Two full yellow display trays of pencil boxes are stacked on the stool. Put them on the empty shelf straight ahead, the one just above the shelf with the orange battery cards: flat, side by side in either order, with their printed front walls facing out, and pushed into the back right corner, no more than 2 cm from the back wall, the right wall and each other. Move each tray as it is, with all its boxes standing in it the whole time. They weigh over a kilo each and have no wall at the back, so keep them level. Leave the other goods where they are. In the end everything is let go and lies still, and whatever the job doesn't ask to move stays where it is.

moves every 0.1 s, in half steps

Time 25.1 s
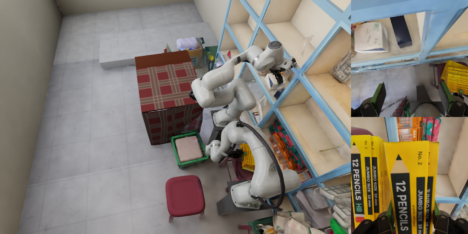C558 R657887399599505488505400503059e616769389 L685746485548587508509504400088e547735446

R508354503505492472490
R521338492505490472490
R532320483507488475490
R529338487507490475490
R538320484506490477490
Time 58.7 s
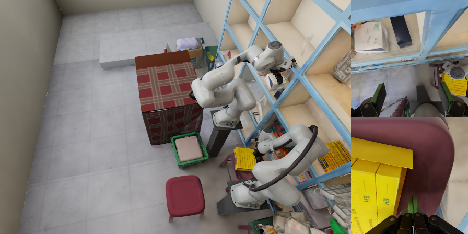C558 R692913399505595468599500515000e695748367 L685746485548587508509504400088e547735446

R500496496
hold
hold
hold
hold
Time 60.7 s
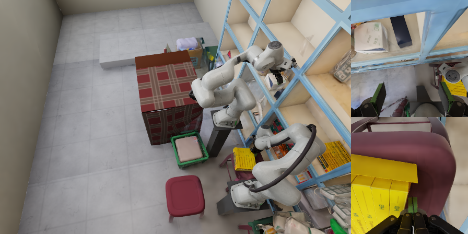C558 R686911407502595469599502514000e693749369 L685746485548587508509504400088e547735446

R403512508493508527500
R411512505494506523500
R422512500494504520500
R434510499494504516500
R440510496493504513500
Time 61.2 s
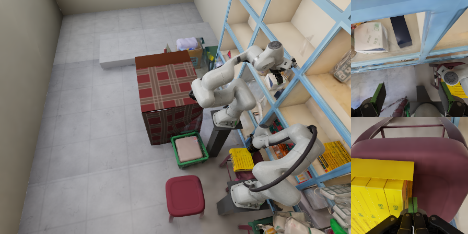C558 R678912408497595469599507512000e694750369 L685746485548587508509504400088e547735446

R472508495500500502500
R498508496505496490500
R511496495512492479500
R519482492517490468500
R514442483522492462500
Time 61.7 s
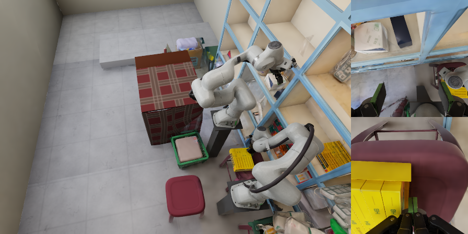C558 R680913408506597476599497515000e690748372 L685746485548587508509504400088e547735446

R508406481524494460500
R480394476522496458500e396372536
R457396472520496456500e384382537
R433420471518498456500
R420446472516498455500
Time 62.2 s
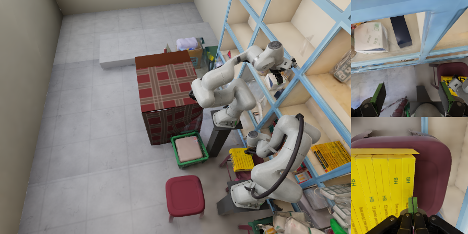C558 R674901404527596491596475515000e676733378 L685746485548587508509504400088e547735446

R436466480512498461500
R437476484512498461500
R435478488514498459500
R444478492514500463500
R437476492514498463500
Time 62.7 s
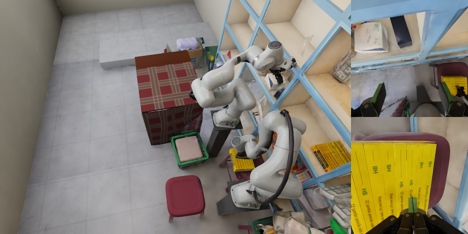C558 R658897399549587498586451512000e656730385 L685746485548587508509504400088e547735446

R431478491516498461500
R439482490514500465500
R429492485512502463500
R421502482508504459500
R431508485506504462500
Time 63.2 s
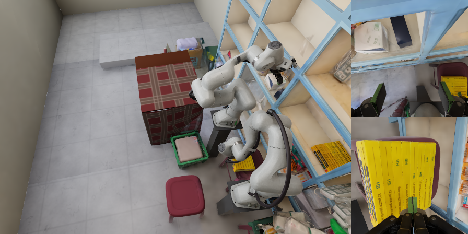C558 R645894396566575507574434508000e639733388 L685746485548587508509504400088e547735446

R424522493504504462500
R426532495504504462500
R432536495502506464500
R450532495501506472500
R459530492500508476500
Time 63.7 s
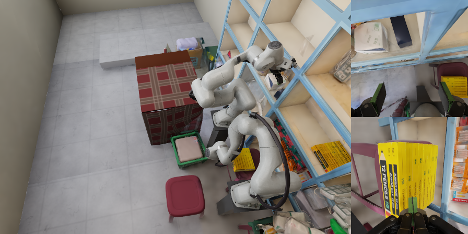C558 R633898396578561511561421507000e622744390 L685746485548587508509504400088e547735446

R467524491500508478500
R471518491498510478500
R469514489498508480500
R469512489498508482500
R471510487498506484500
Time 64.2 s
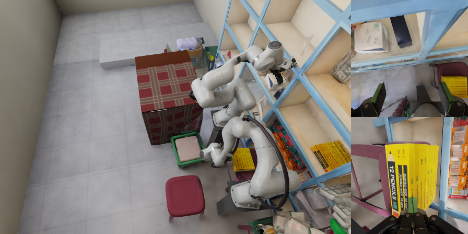C558 R629900396583555511555416505000e616752390 L685746485548587508509504400088e547735446

R475508485496506483500
R477508486496506483500
R477508484496506483500
R481506484495506485500
R485504484495506489500
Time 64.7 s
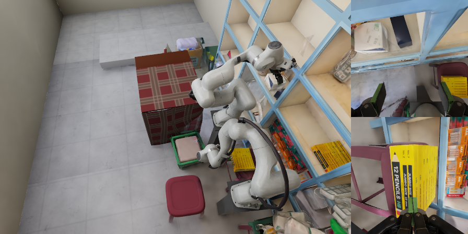C558 R625902396586550512550414504000e611756389 L685746485548587508509504400088e547735446

R490502483493506491500
R494500483493508491500
R496498483493508491500
R496498483493508491500
R493500487495504493500
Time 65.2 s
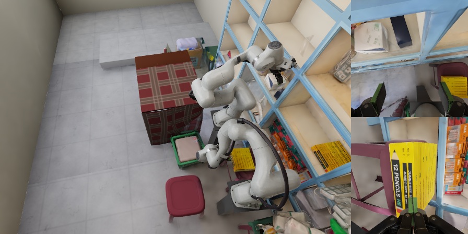C558 R625902395587548509548412503000e610758389 L685746485548587508509504400088e547735446

R493502491496502496500
R496502496
hold
hold
R504498502
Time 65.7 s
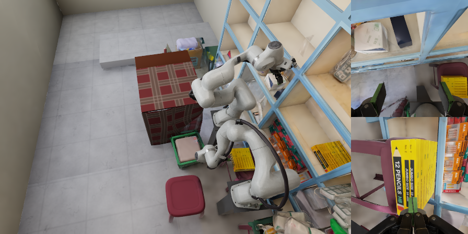C558 R624902394588547508546411504000e609760388 L685746485548587508509504400088e547735446

R504498502
R504498500
R504498500
R504498500
R504498500
R504498500
R502498500
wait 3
R504514502501502492540
R509530507500504480540
R513546509501506470540
R513562509502506464540
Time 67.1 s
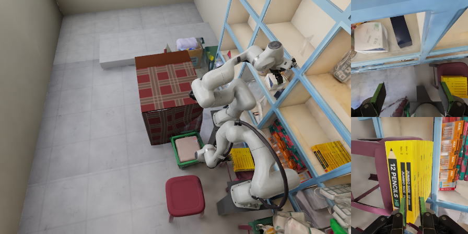C558 R626903395592540506540408503030e608764387 L685746485548587508509504400088e547735446

R514568505504502460540
R518566502504500456540
R526556503504500460540
R530548503504500462529e449624431
R534534505503500474517e463588446
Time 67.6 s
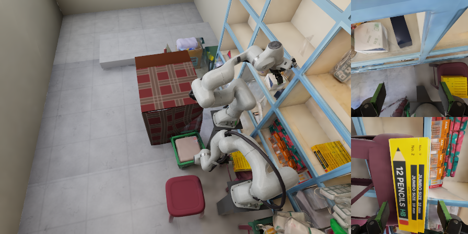C558 R632911395598519504519402502085e601784380 L685746485548587508509504400088e547735446

R533522511504498480505
R527510513503496488500
R517504508503498492500
R514502505503498494500
R514504503e485512484
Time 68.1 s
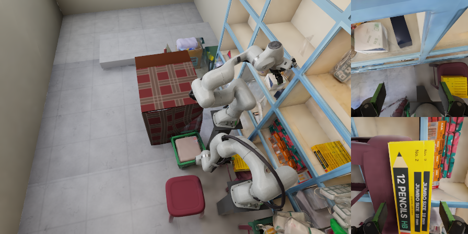C558 R636913396599513505513401501087e599789377 L685746485548587508509504400088e547735446

R518506502e483512484
R520506502501498494500
R518506506501496494500
R510508503
R504510502
